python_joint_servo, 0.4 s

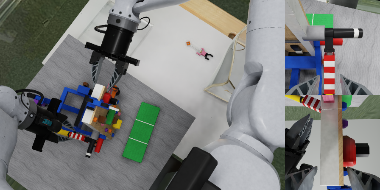R joints 15 -29 -45 -93 -102 19 -68, 333 -102 408, -24 91 -35, -97 -21 11, 34. L joints -9 -81 49 -63 -52 -45 -74, 358 43 287, -55 -16 -82, -29 96 1, 24. Camera 124 22 1240, 13 -19 -97, -83 -56 0
right.servo_j([0.259, -0.513, -0.782, -1.630, -1.787, 0.333, -1.178])
right.gripper.move(0.034)
left.servo_j([-0.159, -1.418, 0.847, -1.099, -0.899, -0.790, -1.284])
left.gripper.move(0.024)

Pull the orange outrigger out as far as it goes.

right.servo_j([0.232, -0.558, -0.772, -1.579, -1.736, 0.323, -1.216])
right.gripper.move(0.033)
left.servo_j([-0.166, -1.416, 0.843, -1.089, -0.913, -0.796, -1.301])
left.gripper.move(0.023)
